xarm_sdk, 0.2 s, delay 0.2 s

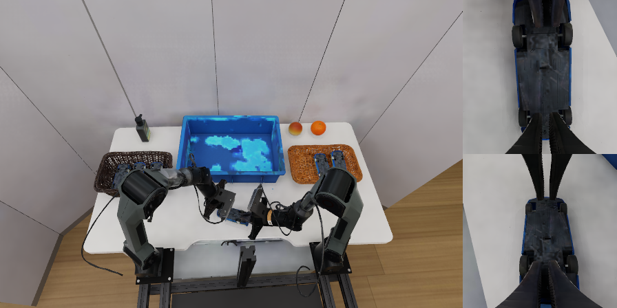R 145 -29 58, 29 70 -66, 92 -39 -1, 6. L 185 53 61, -15 -32 -93, -91 42 0, 6. Camera -192 35 1018, 55 -2 -84, -4 -100 0
right.set_servo_cartesian([145.3, -28.8, 58.5, -179.3, -49.1, 66.3])
right.set_gripper_position(48)
left.set_servo_cartesian([184.5, 52.9, 60.9, 179.9, -21.0, -115.1])
left.set_gripper_position(48)

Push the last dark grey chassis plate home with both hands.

right.set_servo_cartesian([140.6, -41.0, 43.6, -180.0, -47.9, 66.7])
right.set_gripper_position(49)
left.set_servo_cartesian([184.6, 53.7, 50.0, 179.5, -21.0, -113.9])
left.set_gripper_position(44)
